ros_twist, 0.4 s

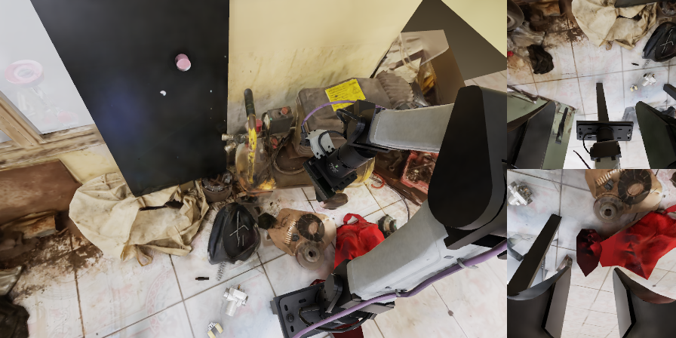R 236 -335 435, 10 10 -99, 36 -93 -6, 45. L 281 277 768, 47 1 -88, 2 -100 0, 87. Camera 54 -5 1014, 42 -25 -87, -26 -95 14

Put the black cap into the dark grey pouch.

right_twist: {linear: {x: -0.028, y: -0.034, z: -0.277}, angular: {x: -0.03, y: 0.01, z: 0.37}}
right_gripper: {position: 0.045}
left_twist: {linear: {x: 0.000, y: 0.000, z: 0.000}, angular: {x: 0.00, y: 0.00, z: 0.00}}
left_gripper: {position: 0.087}
